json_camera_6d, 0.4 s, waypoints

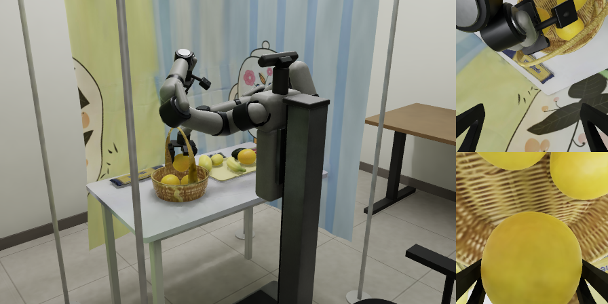R -208 41 1952, -13 92 38, -94 1 -33, 74. L -193 -221 1785, -21 80 56, -15 54 -83, 89. Camera 826, 0 -94 -34
{"right": {"position": [-0.208, 0.041, 1.952], "rotation": [0.306, 0.402, -0.863, -0.943, 0.007, -0.332], "gripper": 0.074}, "left": {"position": [-0.193, -0.221, 1.785], "rotation": [0.967, 0.254, -0.009, -0.150, 0.542, -0.827], "gripper": 0.089}}

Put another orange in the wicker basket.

{"right": {"position": [-0.236, 0.095, 1.959], "rotation": [0.326, 0.385, -0.864, -0.936, 0.004, -0.352], "gripper": 0.067}, "left": {"position": [-0.193, -0.221, 1.785], "rotation": [0.967, 0.254, -0.008, -0.150, 0.543, -0.826], "gripper": 0.089}}
